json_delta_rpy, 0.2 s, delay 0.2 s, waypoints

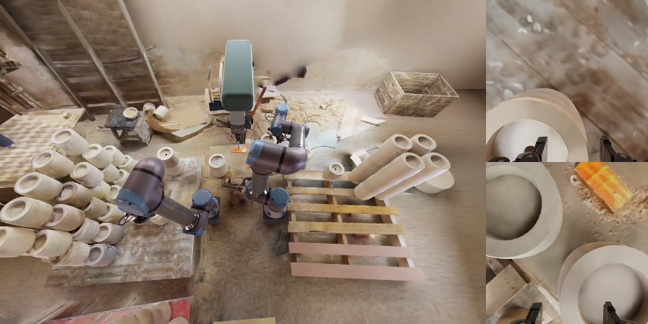R 469 -252 346, -1 0 -100, 71 71 0, 61. L -52 644 140, 0 0 -100, -71 71 0, 53. Camera -356 -5 1403, 52 -1 -86, 0 -100 0

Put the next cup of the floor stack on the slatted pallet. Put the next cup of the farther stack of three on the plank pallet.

{"right": {"position": {"x": 0.1, "y": 0.0, "z": 26.7}, "rotation": {"roll": 0.3, "pitch": -0.1, "yaw": -0.1}}, "left": {"position": {"x": -0.3, "y": -0.4, "z": 22.6}, "rotation": {"roll": 0.2, "pitch": 0.0, "yaw": -0.2}, "grip": 0.69}}
